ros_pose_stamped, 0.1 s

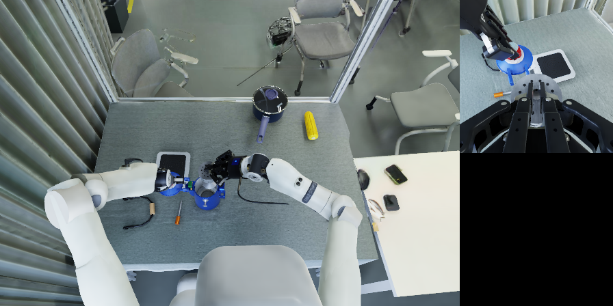R 484 62 290, 28 74 -61, 94 -35 0, 11. L 478 214 213, 39 1 -92, 1 100 1, 32. Camera 45 15 1211, 48 -3 -88, -3 -100 1
right_pose: {position: {x: 0.4843, y: 0.0616, z: 0.2897}, orientation: {x: -0.739, y: -0.511, z: -0.362, w: 0.250}}
right_gripper: {position: 0.0109}
left_pose: {position: {x: 0.4775, y: 0.2140, z: 0.2128}, orientation: {x: 0.007, y: 0.980, z: 0.004, w: 0.197}}
left_gripper: {position: 0.0321}

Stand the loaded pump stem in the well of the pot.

right_pose: {position: {x: 0.4844, y: 0.0725, z: 0.2795}, orientation: {x: -0.737, y: -0.513, z: -0.357, w: 0.256}}
right_gripper: {position: 0.0000}
left_pose: {position: {x: 0.4778, y: 0.2140, z: 0.2127}, orientation: {x: 0.007, y: 0.980, z: 0.004, w: 0.198}}
left_gripper: {position: 0.0000}
